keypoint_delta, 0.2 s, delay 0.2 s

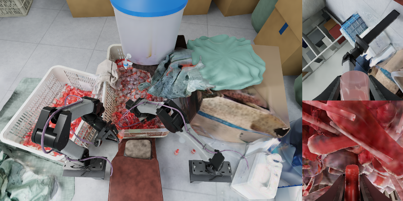R 48 1035 518, 51 75 42, -43 -19 88, 16. L -142 827 263, 77 38 -50, 7 74 67, 29. Camera 1324, 2 86 50, 100 -2 0

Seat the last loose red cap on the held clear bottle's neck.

R479459480488501513503506485 L500500500498479481502521519
